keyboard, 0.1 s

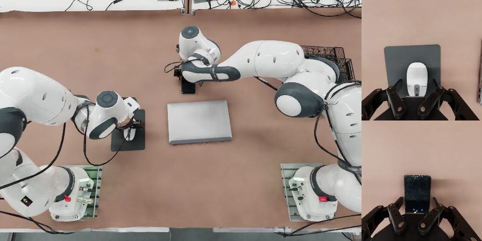R 30 1015 582, 0 100 0, 100 0 0, 88. L -259 1011 301, -1 100 -1, 100 1 0, 88. Camera 1022, -1 95 32, 100 1 0

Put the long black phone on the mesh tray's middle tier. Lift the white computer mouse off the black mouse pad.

R> x40 L> x40
